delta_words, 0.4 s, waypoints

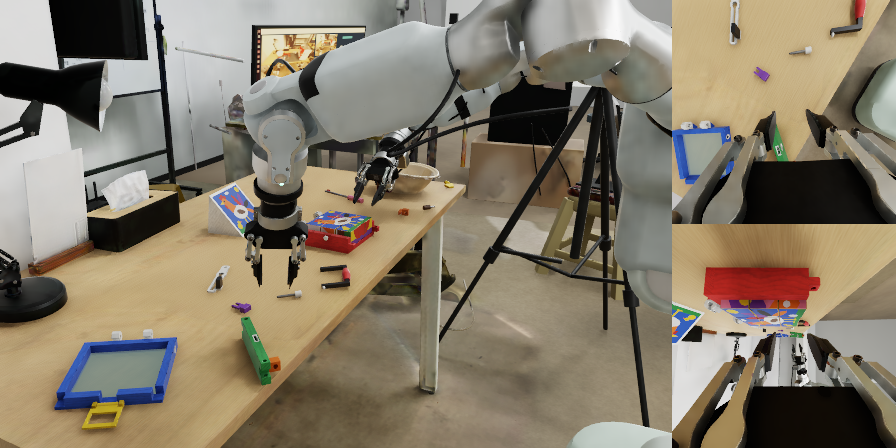R 66 397 1281, -40 50 -77, 89 0 -46, 46. L -98 393 827, -10 95 29, 99 6 12, 40. Camera 484, 0 33 94, 100 0 0

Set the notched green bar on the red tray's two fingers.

R away 1 tipaway 0 open 1 L left 13 down 15 near 52 tipnear 1 ccw 7 tipright 2 close 1
